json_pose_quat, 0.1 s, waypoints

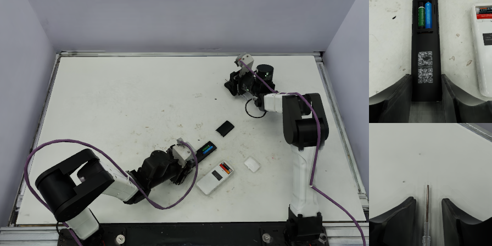R 598 -168 19, 75 57 -34, 60 -80 0, 34. L 238 18 19, 56 -69 -45, -78 -63 -1, 40. Camera -153 26 947, 51 0 -86, -1 -100 0
{"right": {"position": [0.598, -0.168, 0.019], "rotation": [0.183, -0.778, -0.260, -0.542], "gripper": 0.034}, "left": {"position": [0.238, 0.018, 0.019], "rotation": [0.224, 0.768, -0.368, 0.475], "gripper": 0.040}}

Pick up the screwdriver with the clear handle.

{"right": {"position": [0.595, -0.166, 0.015], "rotation": [0.188, -0.777, -0.265, -0.539]}, "left": {"position": [0.226, 0.033, -0.004], "rotation": [0.205, 0.792, -0.378, 0.434], "gripper": 0.020}}
